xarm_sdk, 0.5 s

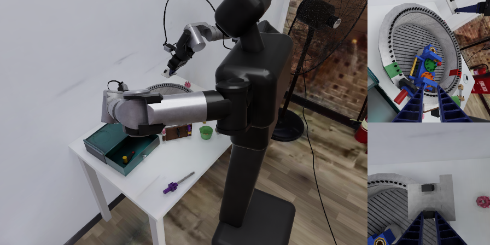R 471 -259 184, 54 -5 -84, -22 -97 -8, 18. L 430 51 205, 3 -82 -58, -60 -48 64, 23. Camera -151 858 1044, 31 -65 -70, -90 -44 1
right.set_servo_cartesian([470.5, -258.7, 184.1, -174.7, -32.2, -15.5])
right.set_gripper_position(152)
left.set_servo_cartesian([429.7, 50.8, 204.8, 132.0, -30.6, -22.4])
left.set_gripper_position(187)

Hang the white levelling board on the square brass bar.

right.set_servo_cartesian([453.0, -192.1, 191.0, -166.9, -34.5, -18.1])
right.set_gripper_position(0)
left.set_servo_cartesian([430.2, 42.8, 214.2, 127.1, -23.3, -13.4])
left.set_gripper_position(176)
